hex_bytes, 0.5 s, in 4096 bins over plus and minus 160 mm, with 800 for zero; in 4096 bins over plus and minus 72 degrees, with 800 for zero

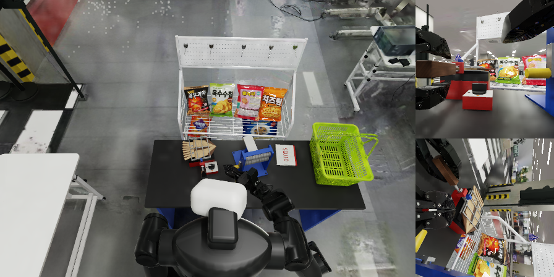R 83 1167 552, -70 26 67, 69 0 72, 0. L -31 1226 535, -15 0 99, -1 100 0, 44. Camera 1322, -1 85 53, 100 1 0

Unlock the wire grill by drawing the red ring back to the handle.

8A77E0A1E8167F9804FFF5EE7FA7FB806816800841
